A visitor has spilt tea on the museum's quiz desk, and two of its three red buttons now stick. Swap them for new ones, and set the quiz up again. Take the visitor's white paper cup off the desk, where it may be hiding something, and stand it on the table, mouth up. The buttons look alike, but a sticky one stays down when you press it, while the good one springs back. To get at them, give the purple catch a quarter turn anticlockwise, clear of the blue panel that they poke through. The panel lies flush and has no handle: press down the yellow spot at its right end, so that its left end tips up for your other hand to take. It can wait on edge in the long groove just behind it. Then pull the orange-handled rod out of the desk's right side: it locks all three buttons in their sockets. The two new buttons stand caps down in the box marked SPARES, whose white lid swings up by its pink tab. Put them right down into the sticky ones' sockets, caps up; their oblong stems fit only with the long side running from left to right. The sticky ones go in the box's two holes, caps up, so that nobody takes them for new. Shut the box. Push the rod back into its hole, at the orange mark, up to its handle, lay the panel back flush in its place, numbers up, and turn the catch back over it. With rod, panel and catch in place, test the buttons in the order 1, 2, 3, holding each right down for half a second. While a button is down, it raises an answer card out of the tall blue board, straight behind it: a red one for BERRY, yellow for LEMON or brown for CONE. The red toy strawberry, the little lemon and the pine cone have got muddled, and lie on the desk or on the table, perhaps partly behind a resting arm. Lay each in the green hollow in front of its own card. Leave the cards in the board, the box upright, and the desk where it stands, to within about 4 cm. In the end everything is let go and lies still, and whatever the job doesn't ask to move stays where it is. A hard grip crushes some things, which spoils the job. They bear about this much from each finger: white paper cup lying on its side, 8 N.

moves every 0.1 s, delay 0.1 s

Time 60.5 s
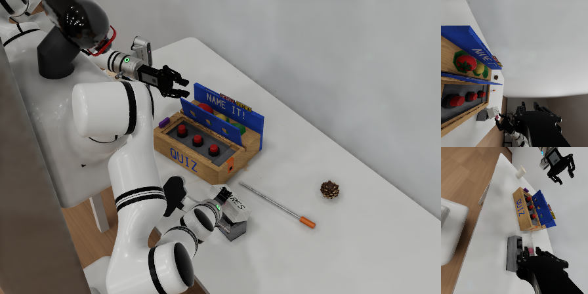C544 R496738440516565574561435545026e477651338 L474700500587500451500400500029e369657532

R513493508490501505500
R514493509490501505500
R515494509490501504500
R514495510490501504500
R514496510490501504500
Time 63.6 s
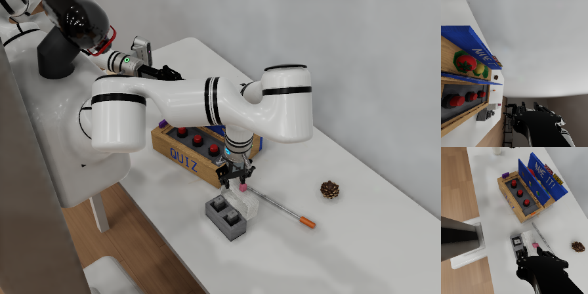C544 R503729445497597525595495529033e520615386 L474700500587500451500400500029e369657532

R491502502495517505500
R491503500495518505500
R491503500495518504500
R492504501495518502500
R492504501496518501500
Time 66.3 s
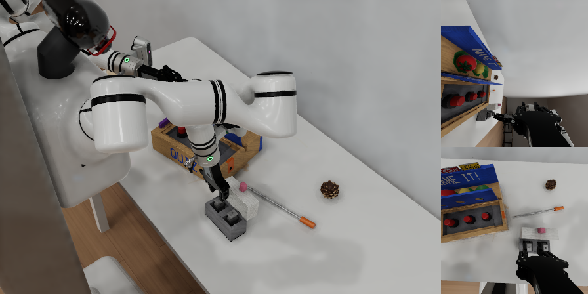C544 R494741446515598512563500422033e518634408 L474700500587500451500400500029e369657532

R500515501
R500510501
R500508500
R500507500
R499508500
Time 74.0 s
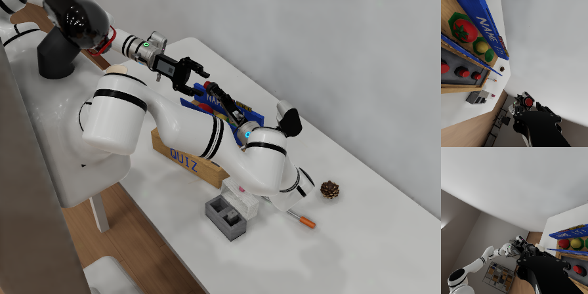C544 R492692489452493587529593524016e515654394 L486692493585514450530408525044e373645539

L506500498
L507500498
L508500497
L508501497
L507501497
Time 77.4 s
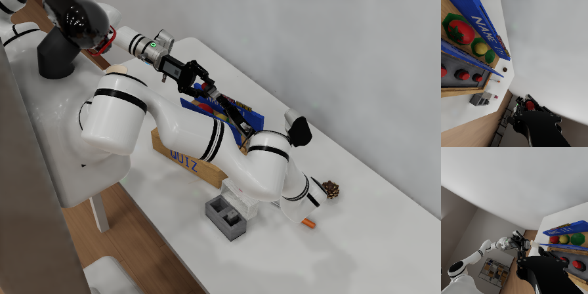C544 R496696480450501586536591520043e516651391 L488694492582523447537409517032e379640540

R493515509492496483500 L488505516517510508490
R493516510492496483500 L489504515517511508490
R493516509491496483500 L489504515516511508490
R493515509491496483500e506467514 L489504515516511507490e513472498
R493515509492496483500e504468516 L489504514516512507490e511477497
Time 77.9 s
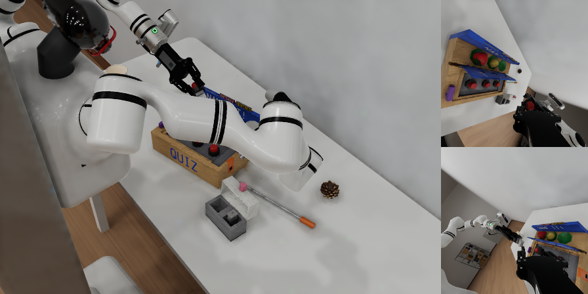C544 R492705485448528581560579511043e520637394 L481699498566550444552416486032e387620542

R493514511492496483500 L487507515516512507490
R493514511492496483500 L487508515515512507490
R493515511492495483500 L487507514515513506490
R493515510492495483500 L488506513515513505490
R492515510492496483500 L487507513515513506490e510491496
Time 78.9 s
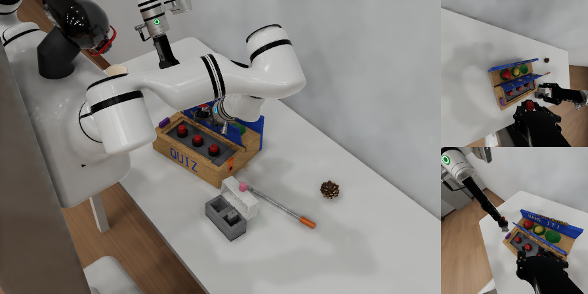C544 R485723494471575559594533504043e515616416 L465710513529587461546451426032e398606538

R489516510492495484500 L484514516515513499490
R488516511492495483500 L483515515515513497490
R487516511492495483500 L484516516516512496490
R488513509493495486500 L483517515516510495490
R490509507494495489500 L484516515515510494490
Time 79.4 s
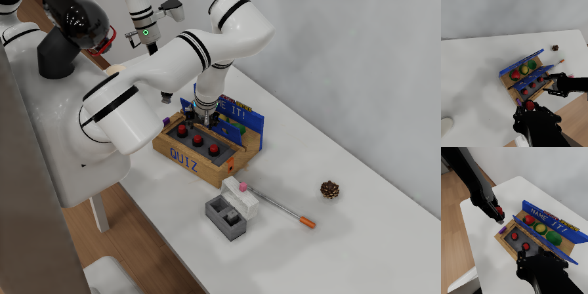C544 R481731499491588546600507507043e502611435 L457718520525595480526473407032e396604538

R493505505497497494500 L489510509509507496490
R494501504500498498500e491500507 L491508508508505496490
L493508508508504495490
L491509506508505496490
L493508506506504497490
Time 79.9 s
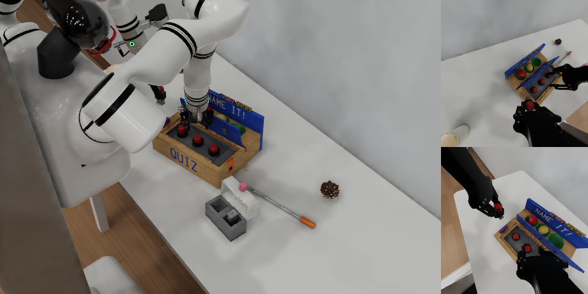C544 R479733501496590543599500510043e492610443 L452723524531595494515489402032e390605539

L495505503504503498490
L496504503504501498490e484515505
L496504503504502498490e480520506
L489509504504501499490
L489509504504501499490
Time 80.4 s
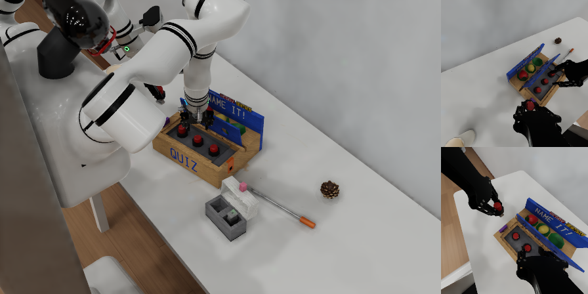C544 R479733500496590542599500510043e492610443 L451725527536593501511497401031e384611541

L495505501503502498490
L497503500e489514502
L499502499e492511501
L496503498
L497502499
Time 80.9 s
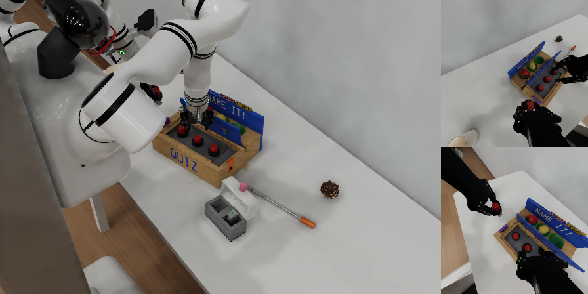C544 R479733500496590542599500510043e492610443 L449726527538593503509500400031e380616542

hold
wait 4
R500511502
R499521504
R498519501
R497516500
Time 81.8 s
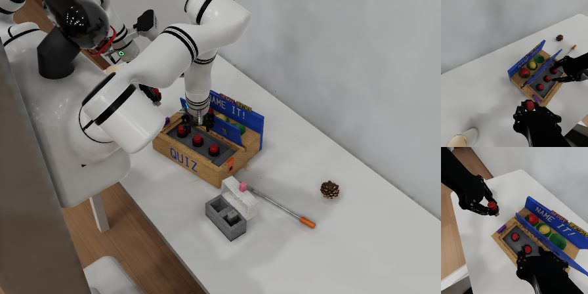C544 R479737502496590543600500510043e492614444 L449727527537593503509500400032e379616542

R499515501
R499512500
R498511499
R499510500
R499510499
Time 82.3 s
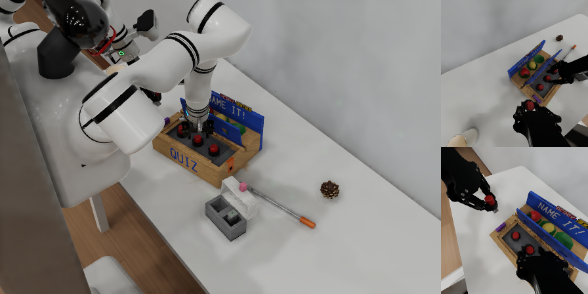C544 R479743502496590543600500510043e493620445 L449727527537593503509500400032e379616542

R498506500
R498506500
R499507500
R499509499
R499508500
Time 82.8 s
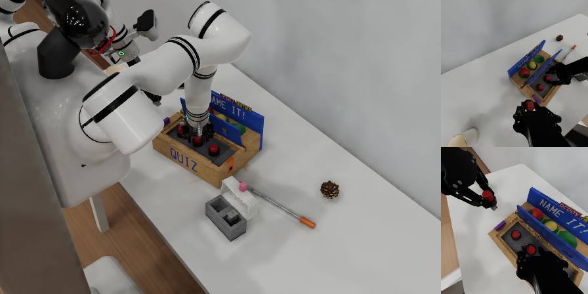C544 R479746502496590543600500510043e493623445 L449727527537593503509500400032e379616542

R499505500
R499502500
hold
hold
hold
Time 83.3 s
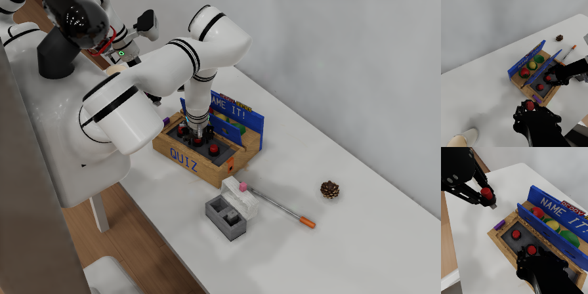C544 R479747502496590543600500510043e493625445 L449727527537593503509500400032e379616542

hold
hold
R500500500500500500460
R500500500500500500460
R500500500500500500469
R500500500500500500469
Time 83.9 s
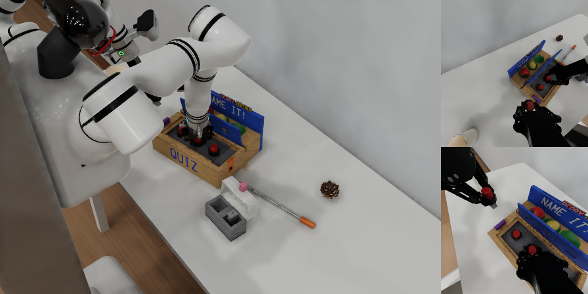C544 R479748502496590543599500510032e493624445 L449727527537593503509500400032e379616542

R500500500500500500469
R501498501
R502496502
R502492503
R503489504 Le494509501
R503487503 Le492511501
R503485503 L496503499
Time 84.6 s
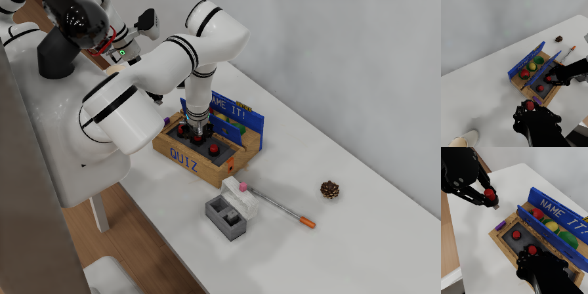C544 R479745502495591542599500511032e492622445 L449726527538592503509500400032e378617542

R502484502
R501483501 L503498500
R500478500 L502499501
R499473499
R501470500499506500490
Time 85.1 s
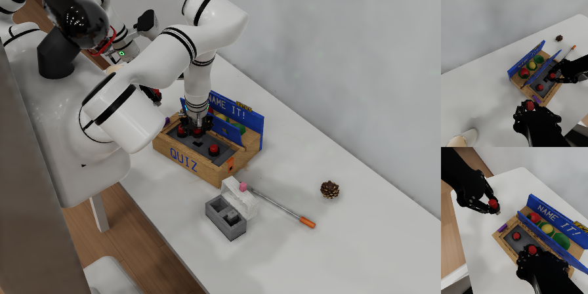C544 R478737501496591542599500510032e490613445 L449727527537593503509500400032e378619542

R502469501498512501490 Le495507500
R503473493497515501490 Le496507500
R504479481497517501490 L497502500
R508489471496517501490 L510500491
R510495468497516501490 L523498482
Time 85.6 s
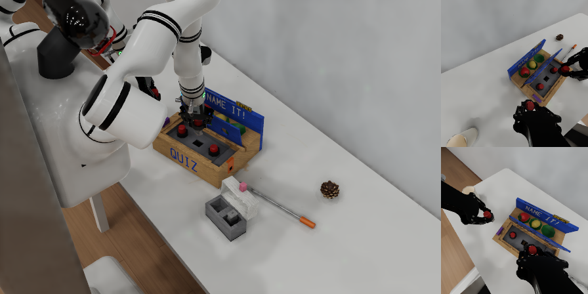C544 R480726495503593537599502486032e481600445 L449727527537593503510500401032e378621542

R510498474498513500490e523498486 L524498480
R510500474497512501490 L524499479
R511499474497513501490 L527499478
R508499472497513501490 L533497473
R506499482499508500490e514501491 L521498481e521516496
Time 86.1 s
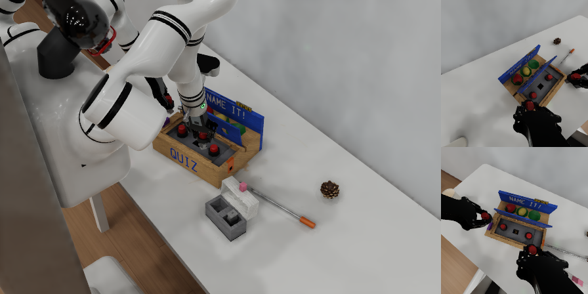C544 R484726481509595530593503463032e489598440 L460727518537593504511500401032e390626542

R506500482499508500490e514502491 L521498481e521516495
R508500476498511501490 L523500480
R510501471497513501490 L531498473
R506500483498508501490 L521498480
R507500479498509501490 L517503482
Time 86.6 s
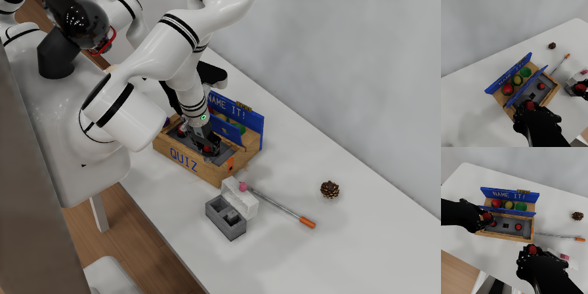C544 R487726470513596525585502447032e494598436 L472727508537593504510500400032e403632539

R509500470497514501490 L520507483
R509500471497512501490 L519506482
R508500473498512501490 L510512487
R510500468497515501490 L504519495
R508500472497512501490 L502518496e499521495
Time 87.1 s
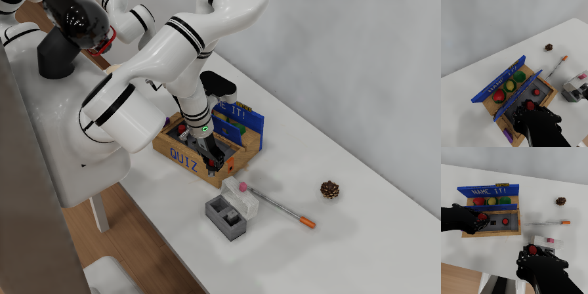C544 R491727457515597517572501431032e499599432 L479731503537593504509500400032e412637534

R508509477499511499490 L501519496e497522495
R508518477501511497490 L500523497
R503529482503506495490 L498516498
R498532491504501495490 L500505497
R494523496502499497490 L501499498
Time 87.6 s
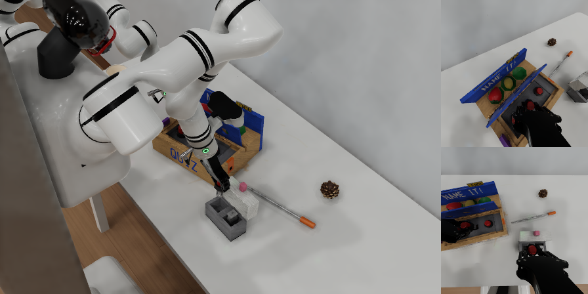C544 R495734447524596516559499419032e506610430 L479740502537593504509500400032e411644532

R496517497504500494490
R500516500508500490490
R495519497505498494490e496549504
R493517497502498498490
R498513499
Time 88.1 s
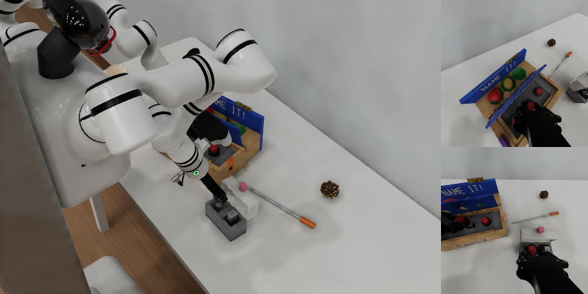C544 R495743447533591525560500420032e505631434 L479740502537593503509500400032e411644532

R498507499
R499506500
R501506501
R500507501
R499508501
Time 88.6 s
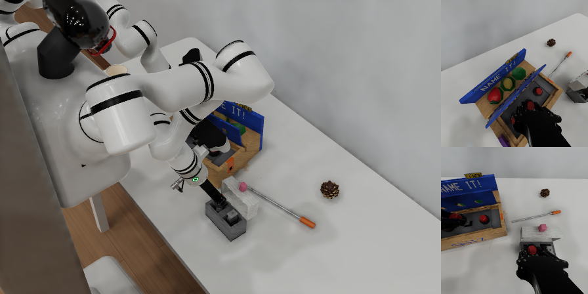C544 R495747446534591525560499420032e505637433 L479740502537593503509500400032e411645532

R499508500
R499506500
R499503500
hold
hold
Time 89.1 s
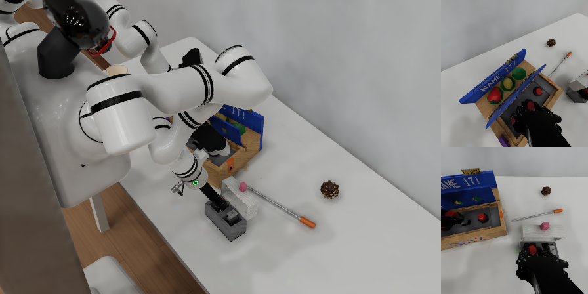C544 R495750447534591525560500420032e505639433 L479740501537593503509500400032e411645532

hold
L501502500
L501504499
L501506500
L500507500
L500506500
L500506500
L500507500
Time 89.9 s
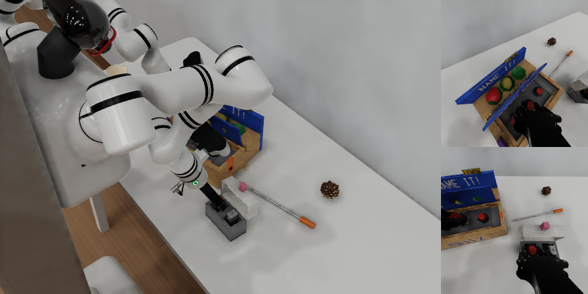C544 R494750447534591525560500420032e505639433 L479742501537593503509500400032e411646532

L500508500
L500506499
L500506499
L500507499
L500505499
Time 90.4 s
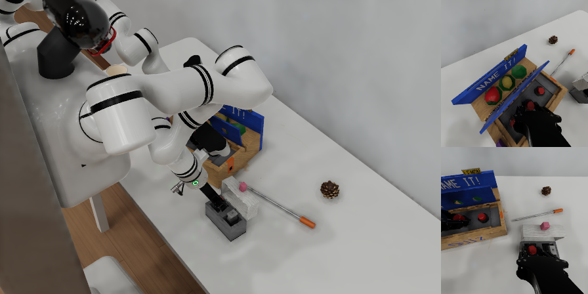C544 R494750447534591525560500420032e505639433 L479745501537593503509500400032e411648531

L500505499
L500507500
L500506499
L500503499
hold
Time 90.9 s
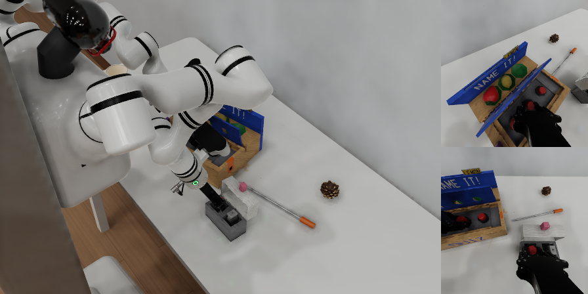C544 R494750447534591525560500420032e505639433 L479747501537593503509500400032e411650530

hold
hold
R500500500500500499514 L500500499500500500514
R500500500500500499511 L500500499500500500509
R500500500500500500509 L500500500500500500507
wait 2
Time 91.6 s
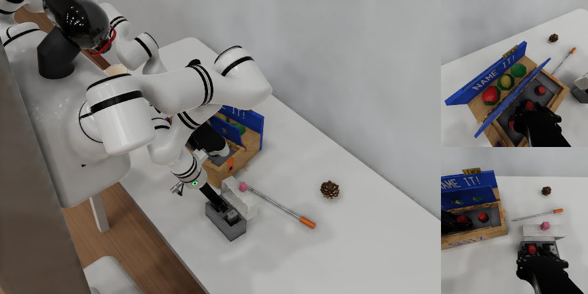C544 R494750447534590525560500420042e505638433 L479748501537593503509500400040e411650530

hold
R499485499497500504500 L500485501
R499470499494500508500 L500470501
R509464490493501509500 L502464502495499497500
R517467479493501510500 L500468504491497496500
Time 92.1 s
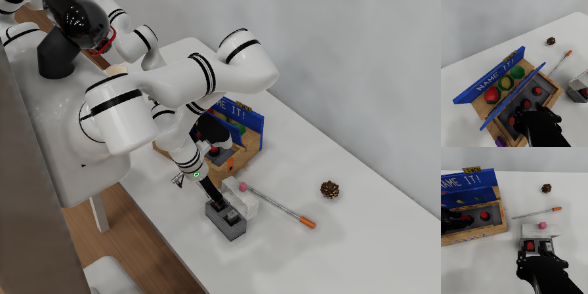C544 R493743444526595519561499420042e507628431 L479740500538593501509498400040e410646532

R519477471495501509500 L497476506486494494500
R519483473497502506500 L496482504483494493500e456498516
R510492483498502503500 L494486506482493493500
R504496496e503495489 L495486505482492494500
R500499502e502500494 L495486504482492494500
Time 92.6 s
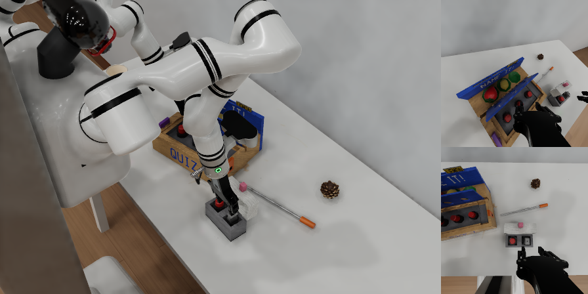C544 R499735433516598511560499420042e513608418 L479729499548585480514470406040e393642539

L497485505482492493500
L496485505481492493500
L497485505481491493500
L496486504480491494500
L495488501480492495500
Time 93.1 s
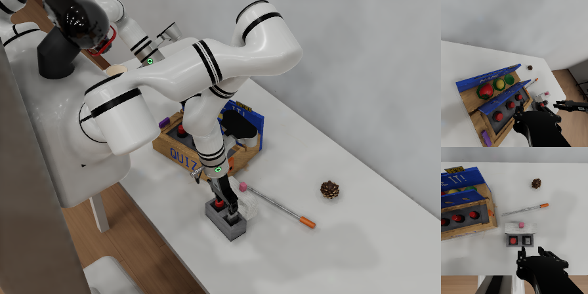C544 R499735433515598511560500420042e513608417 L478720500562568461516441421040e376645539

L494489497479492495500
L494488496480493494500
L495487497480493494500
L496486497480494494500
L497486497480494493500
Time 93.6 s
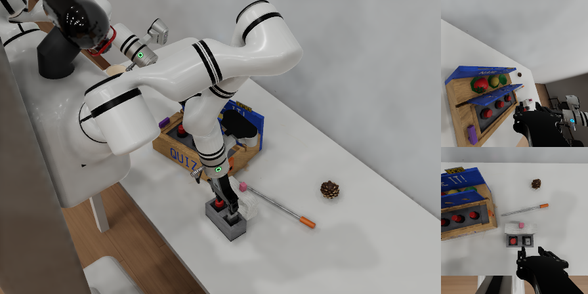C544 R499735433516598511560500420042e513608417 L476713500574546450516417447040e365659530

L497485497480494493500
L497485497480494493500
L497485499481494493500
L498491499488496495500
L499492499490497496500e499506494
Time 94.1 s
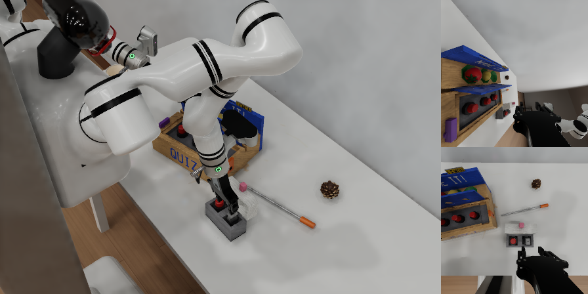C544 R499735433516598511560500420042e513608417 L475706500583520448509403476040e362669521

L500490499490497496500e500505495
L499492500490497496500
L499493500492497496500
L499493500492497497500
L499492500491497497500
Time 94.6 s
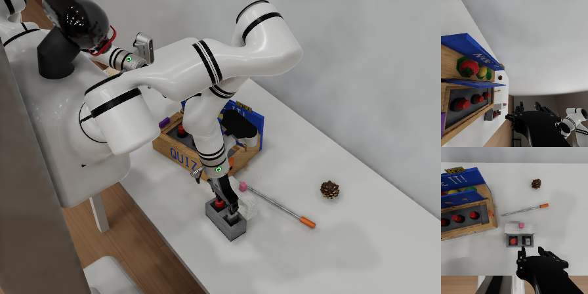C544 R499735433516598511560500420042e513608417 L474702500586507449503400492040e362672517

L499493501493498497500
L500496500496499498500
L500498500
hold
hold
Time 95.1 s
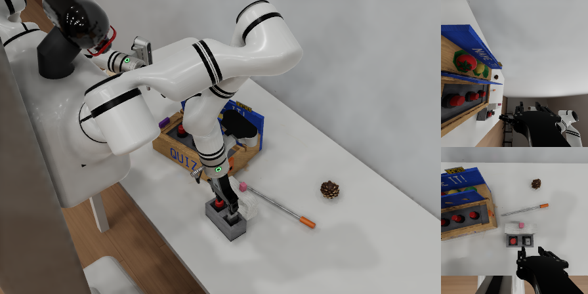C544 R499735433516598511560500420042e513609417 L474700500587500451500400500040e362674515

hold
R505510504500500500492
R510519507500499500492
R507517505500499501495
R501516502
R500516501
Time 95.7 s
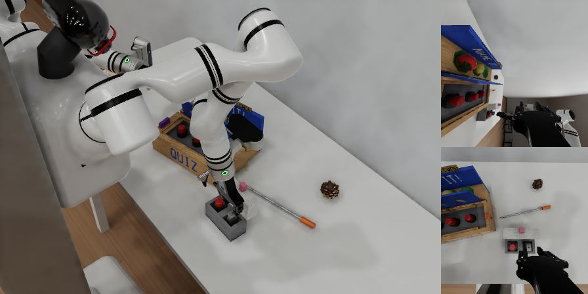C544 R503740436516598512560500420034e514612417 L474700500587500451500400500040e362674515

R499515500
R498510500
R497508500
R498508500
R498509500
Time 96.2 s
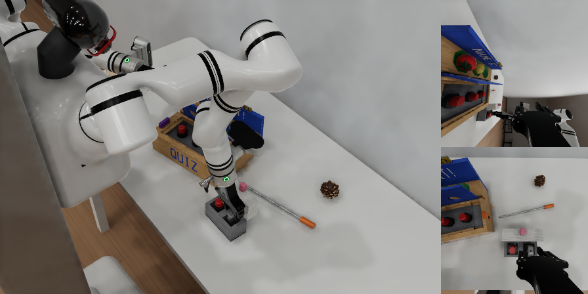C544 R503746436516598512560500420034e515618418 L474700500587500451500400500040e362674515

R498509499
R497509499
R498507499
R498504500
R498501500
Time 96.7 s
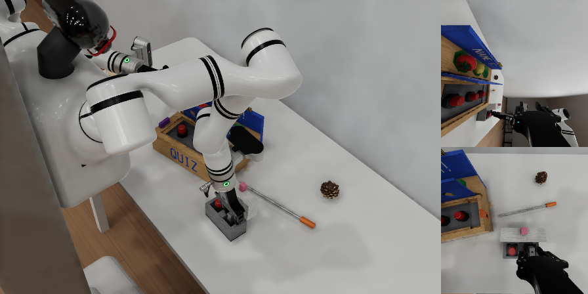C544 R503749436515598511560500420034e515621418 L474700500587500451500400500040e362674515

hold
hold
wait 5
R500500500500500500466 L500500500500500500505
R500500500500500500466 L500500500500500500505
R500500500500500500478
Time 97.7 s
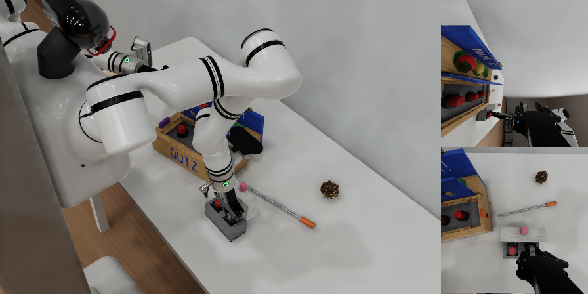C544 R503749436515598511560500420019e515621418 L474700500587500451500400500042e362674515

R500500500500500500485
R500500500500500500485
R500500500500500500485
R501498501 L503496499497500504500
R502496501 L505492498494500507500
R502493501 L506489497493500510500
R503490501 L507488497491500513500
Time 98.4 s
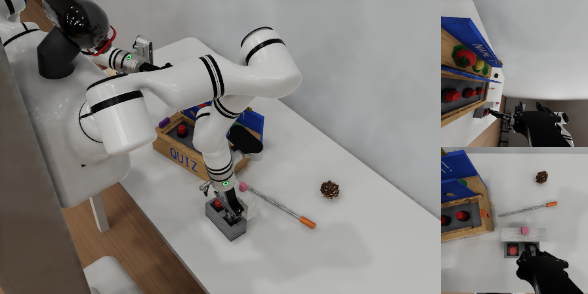C544 R503749436515598512560500420016e515620418 L476697499587502451507401508044e361672517

R502488501 L508487497491500513500
R503487501 L508487498492500513500
R502486500 L507489498494501511500
R501484500 L505491499496501508500
R500479499 L503495500498500504500
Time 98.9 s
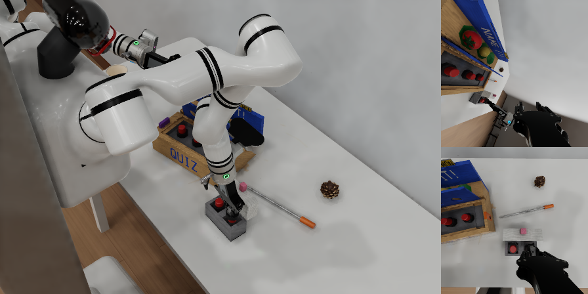C544 R503743436515598511560500420016e514614417 L479691497586513450528407524044e359663524

R501475499 Le501492506
R502475501506499502490 Le501495504
R502477503511498504490
R503477503514498507490
R502475505516498508490
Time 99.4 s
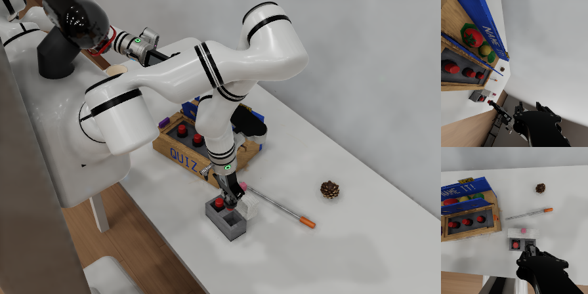C544 R501732437509597521563511423016e515605406 L480691497585514450530408525044e360660527

R503476512518499508490
R502480515517499509490
R502483517516498509490
R501484519516498508490
R499486518516498509490
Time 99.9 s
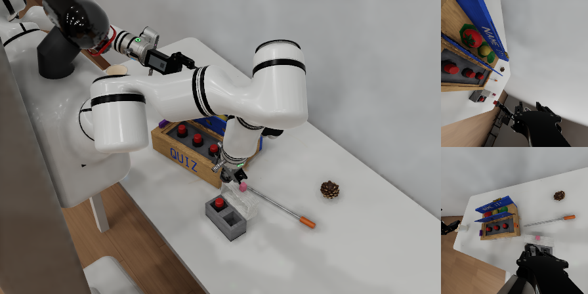C544 R500720448492586551564543437016e515604379 L480690497585514450530408525044e360660527

R498488517516498509490
R497489516515498510490
R494489518515498511490
R494488521516497510490
R494487523517497510490
